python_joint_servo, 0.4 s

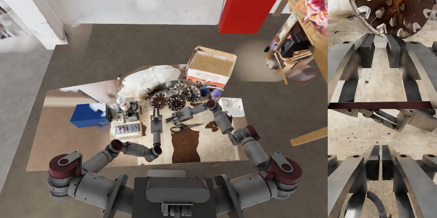R joints 153 -84 -111 -17 79 76 -92, 438 1 20, -10 77 -63, 99 9 -3, 3. L joints 41 104 24 -47 4 82 -128, 517 91 15, 92 5 -38, 6 -100 0, 16. Camera -2 38 1191, 42 0 -91, 0 -100 1
right.servo_j([2.668, -1.472, -1.945, -0.302, 1.382, 1.318, -1.604])
right.gripper.move(0.003)
left.servo_j([0.720, 1.819, 0.418, -0.816, 0.062, 1.424, -2.228])
left.gripper.move(0.016)

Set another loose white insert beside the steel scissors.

right.servo_j([2.654, -1.440, -1.940, -0.396, 1.376, 1.353, -1.526])
right.gripper.move(0.000)
left.servo_j([0.720, 1.817, 0.413, -0.846, 0.064, 1.452, -2.222])
left.gripper.move(0.014)
